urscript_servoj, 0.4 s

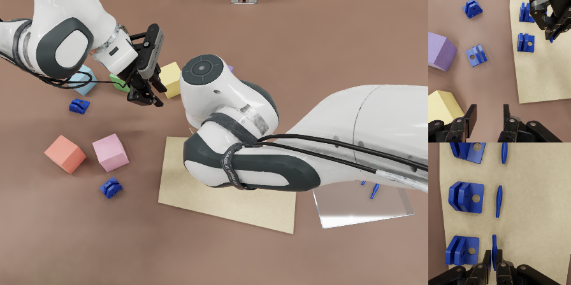R joints 65 46 -11 -86 9 131 149, 386 71 47, 1 -2 -100, -99 11 -1, 8. L joints 28 35 -54 -122 13 151 68, 527 215 112, -3 -38 -92, -99 13 -2, 36. Camera 2 13 876, 46 7 -88, 5 -100 -5
servoj([1.1335, 0.8037, -0.1881, -1.4975, 0.1508, 2.2871, 2.5960]) # right
rq_move(233) # right
servoj([0.4883, 0.6183, -0.9504, -2.1260, 0.2262, 2.6283, 1.1833]) # left
rq_move(150) # left

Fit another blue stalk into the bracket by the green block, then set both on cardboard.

servoj([1.1375, 0.8650, -0.2016, -1.4405, 0.1989, 2.2946, 2.5858]) # right
rq_move(255) # right
servoj([0.5234, 0.5743, -0.9857, -2.1604, 0.1889, 2.5998, 1.1979]) # left
rq_move(151) # left
